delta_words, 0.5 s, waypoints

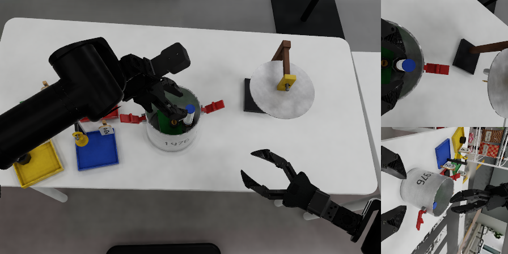R 218 781 207, -76 30 57, 49 -30 82, 46. L 41 764 365, 57 81 17, 27 1 -96, 41. Camera 962, 8 93 36, 100 -8 0

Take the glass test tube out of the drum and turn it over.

R right 0 tipaway 0 open 1 L right 18 down 55 away 9 tipnear 1 cw 3 tipleft 1 open 1
